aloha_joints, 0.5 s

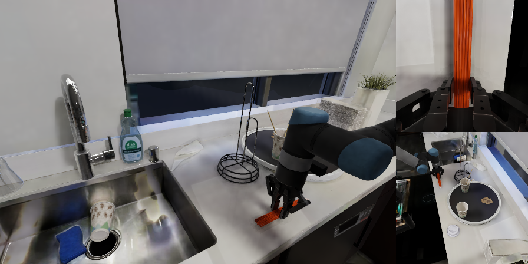R joints -178 -82 128 -136 -87 86, 423 161 29, 0 5 -100, -99 -10 0, 22. Camera 129 555 457, 84 -35 -41, -37 -93 3
[-3.104, -1.436, 2.238, -2.369, -1.524, 1.506, 0.26]

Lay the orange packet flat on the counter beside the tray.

[-3.104, -1.430, 2.242, -2.376, -1.525, 1.505, 0.07]
